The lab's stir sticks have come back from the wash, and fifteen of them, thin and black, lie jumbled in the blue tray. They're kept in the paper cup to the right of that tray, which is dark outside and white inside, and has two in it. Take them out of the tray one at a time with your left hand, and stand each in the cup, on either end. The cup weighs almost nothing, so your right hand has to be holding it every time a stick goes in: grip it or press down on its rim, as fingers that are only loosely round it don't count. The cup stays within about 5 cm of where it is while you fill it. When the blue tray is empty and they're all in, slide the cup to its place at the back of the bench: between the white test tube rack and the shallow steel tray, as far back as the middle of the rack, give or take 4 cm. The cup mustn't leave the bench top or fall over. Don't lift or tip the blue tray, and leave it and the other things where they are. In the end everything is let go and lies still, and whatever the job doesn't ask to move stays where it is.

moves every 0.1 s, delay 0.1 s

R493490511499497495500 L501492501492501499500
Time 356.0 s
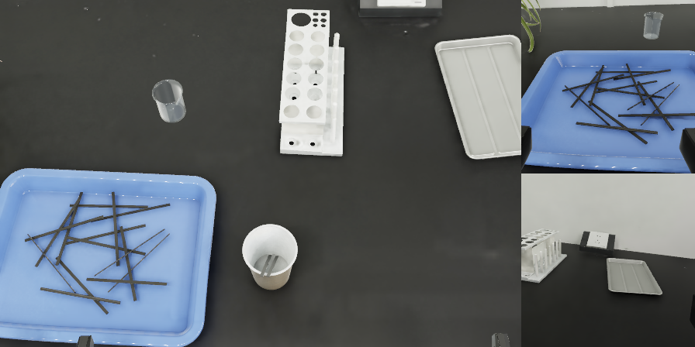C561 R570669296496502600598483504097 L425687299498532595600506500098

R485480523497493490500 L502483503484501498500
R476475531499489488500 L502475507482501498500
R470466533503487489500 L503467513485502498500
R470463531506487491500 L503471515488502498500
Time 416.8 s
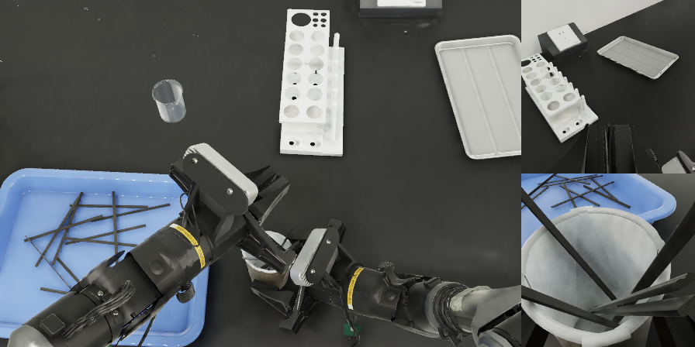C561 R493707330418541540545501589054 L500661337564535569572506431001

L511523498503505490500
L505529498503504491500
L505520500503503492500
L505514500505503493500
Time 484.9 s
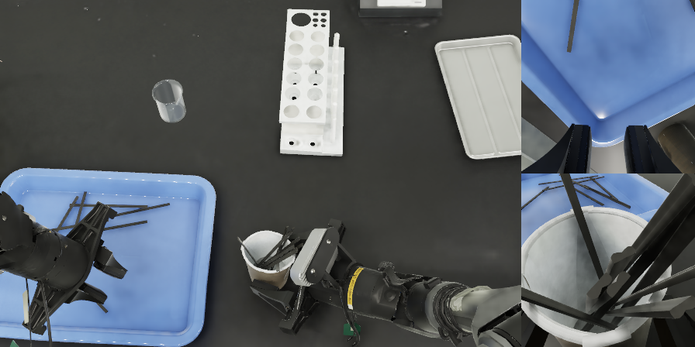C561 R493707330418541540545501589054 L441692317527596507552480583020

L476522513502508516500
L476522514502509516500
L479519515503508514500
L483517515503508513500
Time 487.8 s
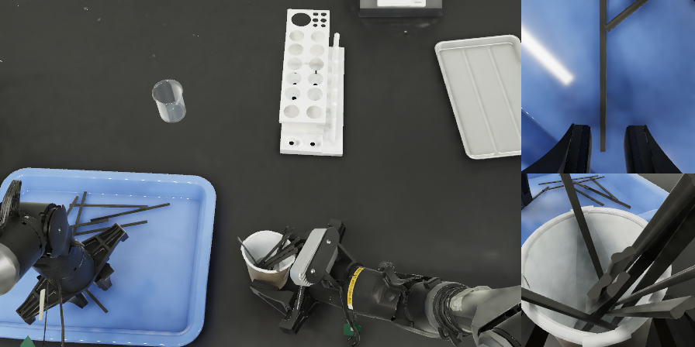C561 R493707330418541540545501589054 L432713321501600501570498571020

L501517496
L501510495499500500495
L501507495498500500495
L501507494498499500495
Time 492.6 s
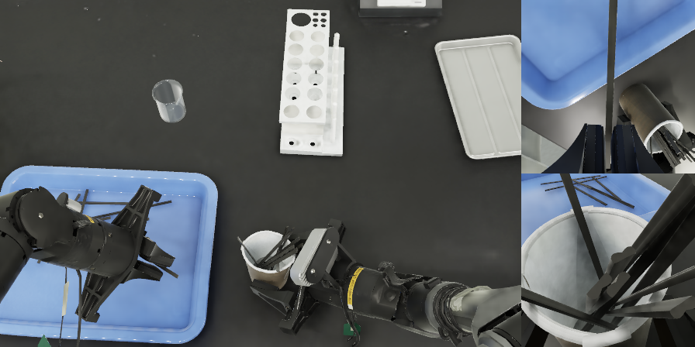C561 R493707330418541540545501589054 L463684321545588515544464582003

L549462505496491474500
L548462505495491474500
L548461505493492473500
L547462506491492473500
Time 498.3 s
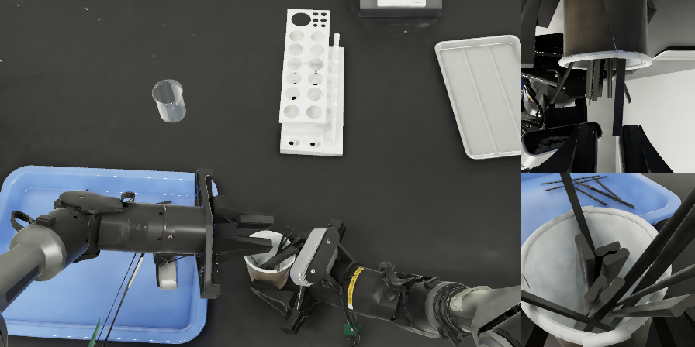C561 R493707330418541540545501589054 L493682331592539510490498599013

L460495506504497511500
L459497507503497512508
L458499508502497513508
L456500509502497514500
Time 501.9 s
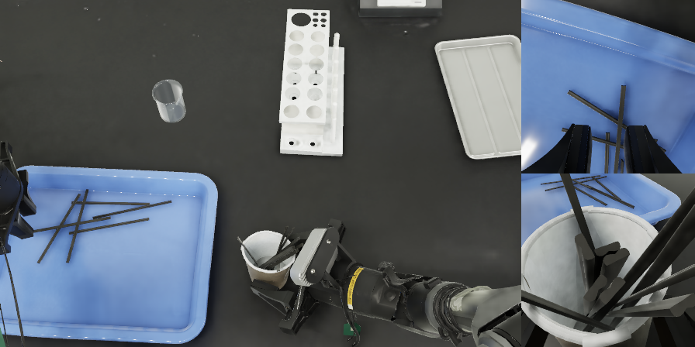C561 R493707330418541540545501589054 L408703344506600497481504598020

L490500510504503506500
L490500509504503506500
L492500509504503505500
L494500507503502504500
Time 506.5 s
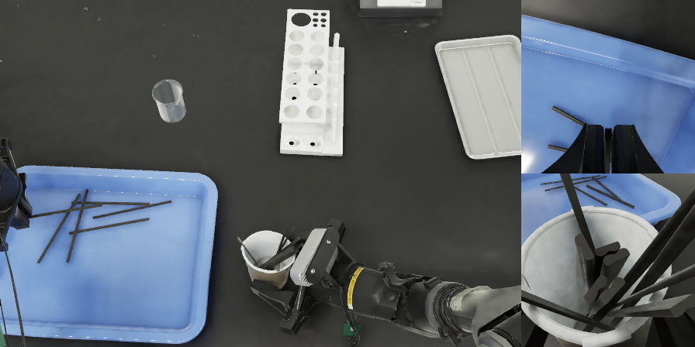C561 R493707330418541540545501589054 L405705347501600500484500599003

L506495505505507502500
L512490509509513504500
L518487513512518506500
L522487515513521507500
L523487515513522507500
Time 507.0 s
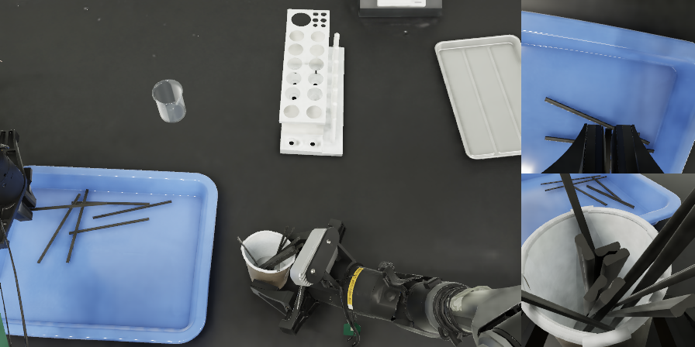C561 R493707330418541540545501589054 L410700349497599510498490599003

L523487516514522508500
L524486516514522508500
L525485516515522508500
L526483516515522508500
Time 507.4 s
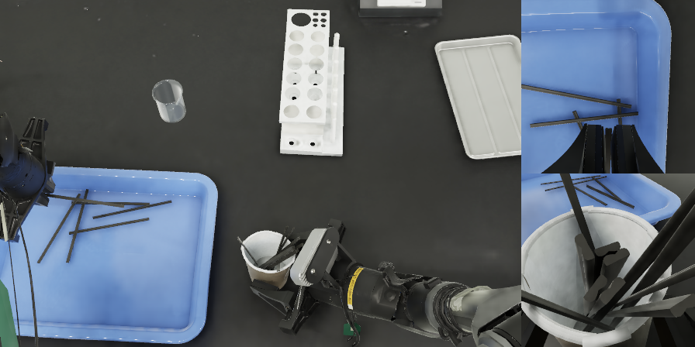C561 R493707330418541540545501589054 L417695353494597525521477595003

L526482517516522508500
L528482517516522508500
L529481517517523508500
L531480517517523508500
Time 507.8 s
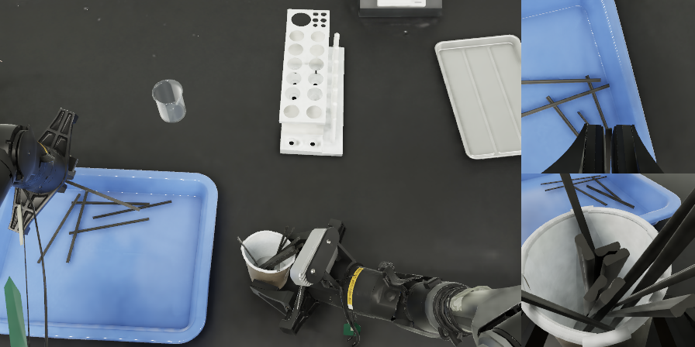C561 R493707330418541540545501589054 L424690355494593537540468586003

L531479517518523508500
L533478516518522508500
L534477516518522508500
L535475515519522508500
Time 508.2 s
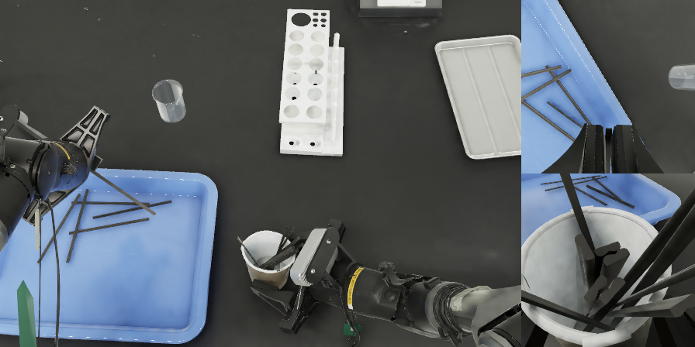C561 R493707330418541540545501589054 L434684357498586551559460570003

L536474514520523508500
L538474512520523507500
L539473511520522507500
L540472510521522507500
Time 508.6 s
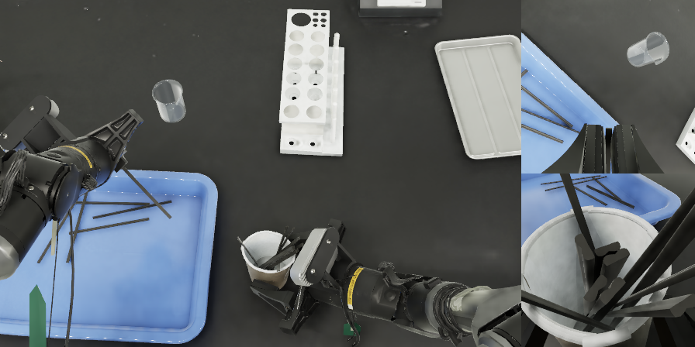C561 R493707330418541540545501589054 L445677357506577564577455546003

L541471509522522507500
L542470508522522507500
L543469506522522506500
L544468504523523506500
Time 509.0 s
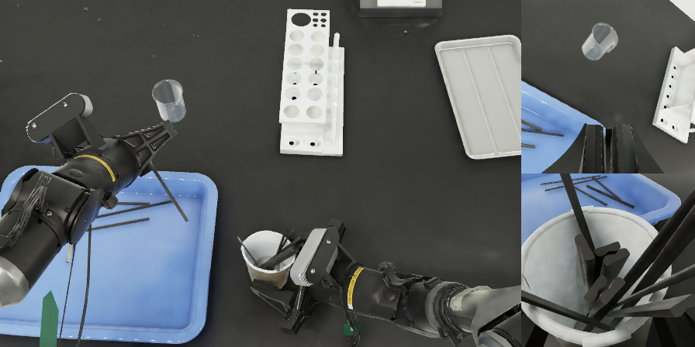C561 R493707330418541540545501589054 L454671357514568572586456525003

L545468502523523506500
L546468500524522505500
L546467498524521504500
L547468497524522505500
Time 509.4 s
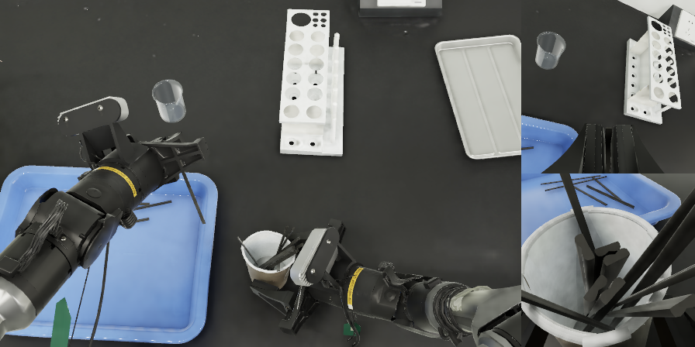C561 R493707330418541540545501589054 L466665354527557578592460498003

L549468495523522505500
L550470492524523504500
L549471489525523503500
L550473486525523502500
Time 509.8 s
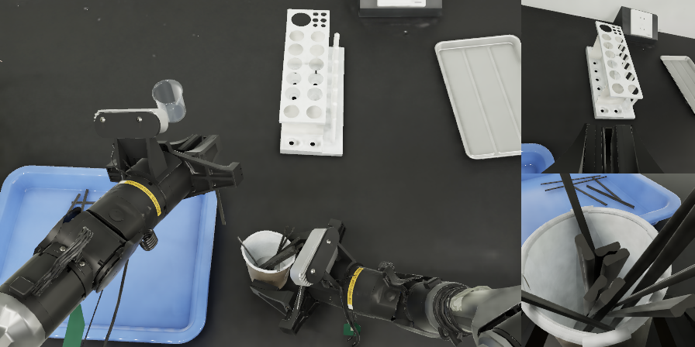C561 R493707330418541540545501589054 L479659350541545580591470470003

L551475484524523502500
L552479482524523503500
L552484481523523502500
L547497481522523504500
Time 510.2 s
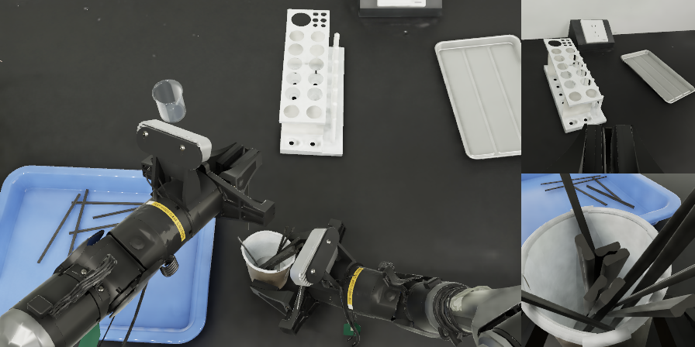C561 R493707330418541540545501589054 L490657344554535576584482448003

L541510482520522505500
L530509487515516503500
L520514490512511499500
L513519492509507496500
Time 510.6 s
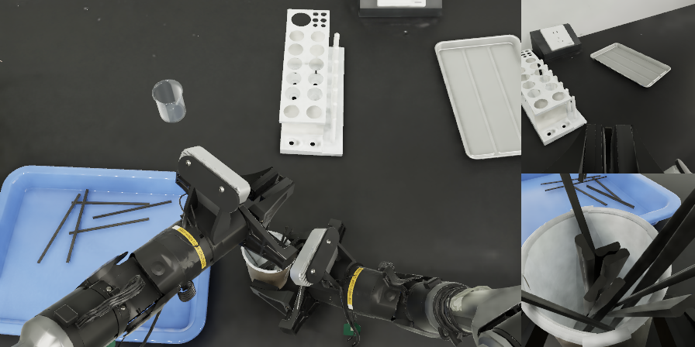C561 R493707330418541540545501589054 L498663339565532569574498432003

L509523494508506495500
L507520496507504494500
L506513497507503493500
L505507499507502492500
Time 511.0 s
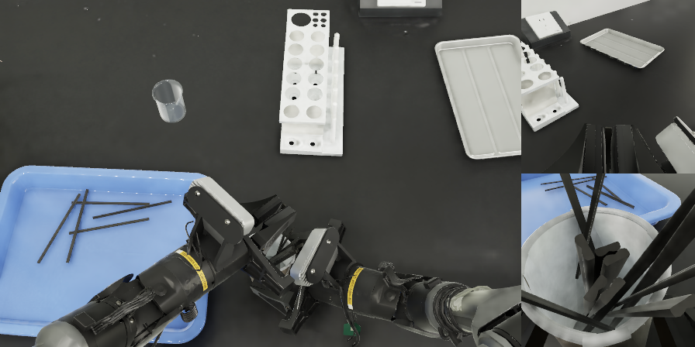C561 R493707330418541540545501589054 L499675335568532566570501428003

L504502500507501492500
L505497502507501493500
L505495503507501493500
L505494503507500493500
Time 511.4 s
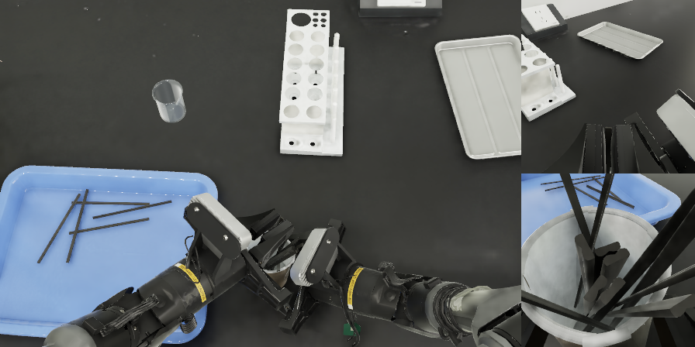C561 R493707330418541540545501589054 L498680334568532566569500428003

L504495502507500493500
L503495502506500493500
L504495502506501493500
L505494502507501493500
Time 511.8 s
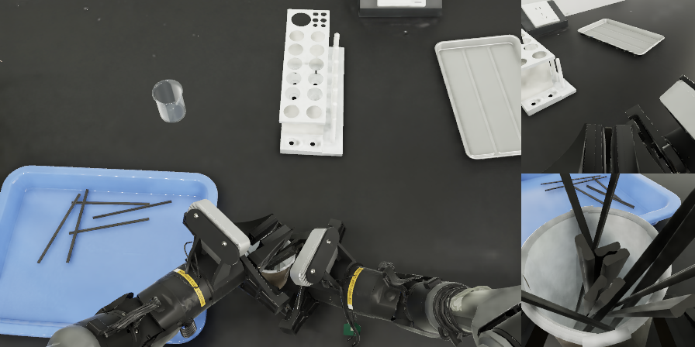C561 R493707330418541540545501589054 L498683333568532566570500428003

L505491503507501493500
L505488503507501493500
L505486504507500493500
L506486504507500493500
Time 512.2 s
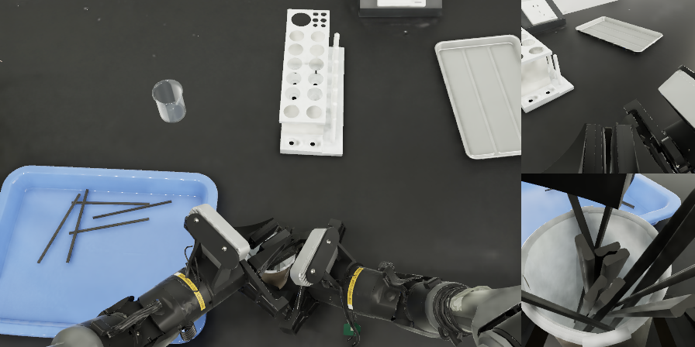C561 R493707330418541540545501589054 L498684333569532566569500428003

L505486504507500493500
L505486504506500493500
L505486503506501494500
L504488502505501495500
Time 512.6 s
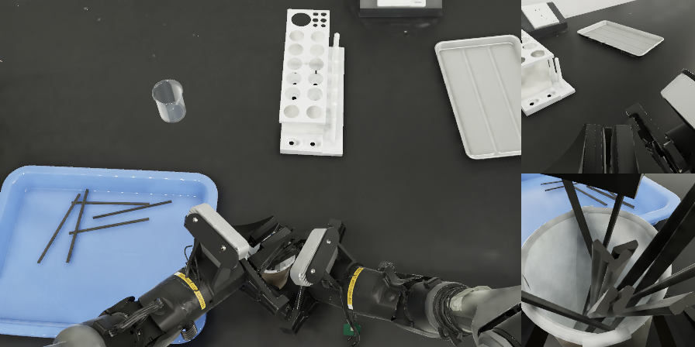C561 R493707330418541540545501589054 L498683334569529567569500428003

L503489501504501496500
L502492501503500497500
L501495501
L501497501
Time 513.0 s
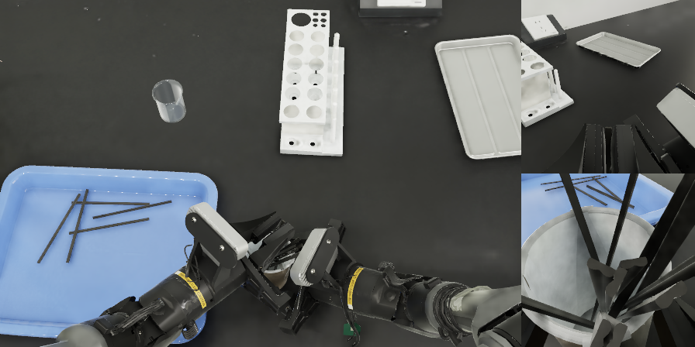C561 R493707330418541540545501589054 L499681334570525567569500428003

hold
hold
hold
hold
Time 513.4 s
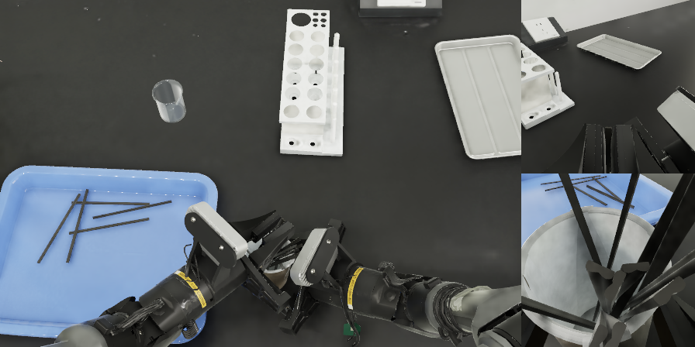C561 R493707330418541540545501589054 L499681334570524567569500428003

hold
hold
hold
L500500500500500500514
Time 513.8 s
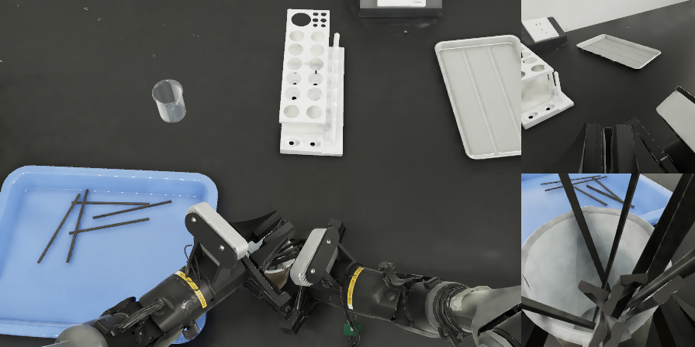C561 R493707330418541540545501589054 L499681334570524567569500428003

L500500500500500500509
hold
hold
hold
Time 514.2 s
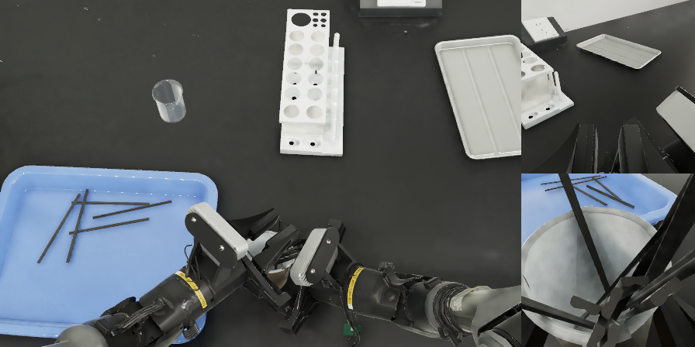C561 R493707330418541540545501589054 L499681334570524567569500428013

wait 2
L496496498500500501500
L492493495500499502500
L483490494499497505500
L474490492499495507500
L463495494496492510500
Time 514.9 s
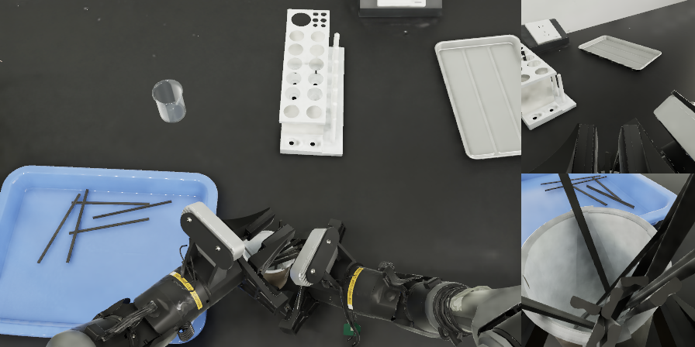C561 R493707330418541540545501589054 L496677333568526568570502429013

L455499497494489511500
L458502499493489510500
L456506501492488510508
L454509502490487511508
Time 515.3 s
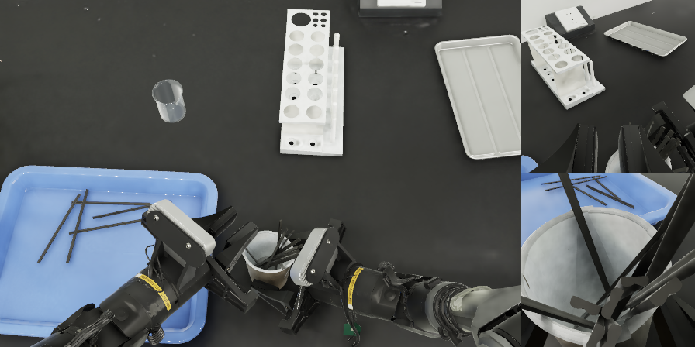C561 R493707330418541540545501589054 L485675333559534574576507436014

L457510501490488511500
L457512501489488511500
L456511503488488510500
L463509503490489508500
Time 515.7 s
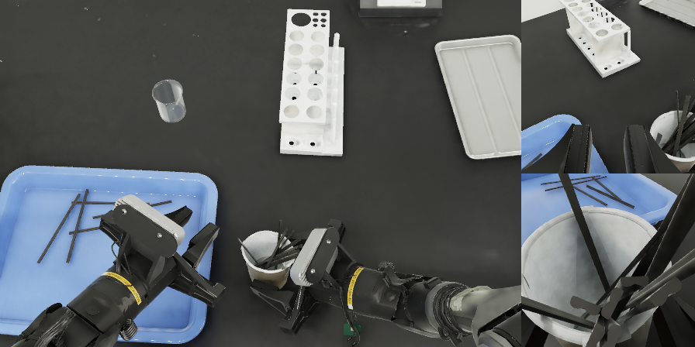C561 R493707330418541540545501589054 L470677333542548577584510447020

L462510503487489508500
L459512503485488509500
L467511502487490508500
L466514501485490508500
